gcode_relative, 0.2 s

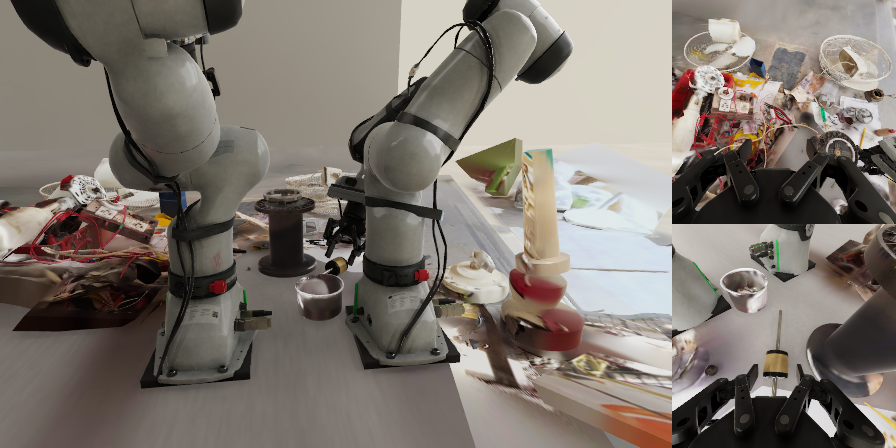R 269 -112 39, -40 45 -80, 68 73 7, 66. L 348 238 403, 49 -2 -87, 3 -100 3, 89. Camera -756 40 447, 95 -13 -29, -14 -99 0

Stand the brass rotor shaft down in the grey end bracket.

T1 G91 G1 X-1.8 Y2.5 Z-3.8 A0.0 B0.0 C0.0 S65.9
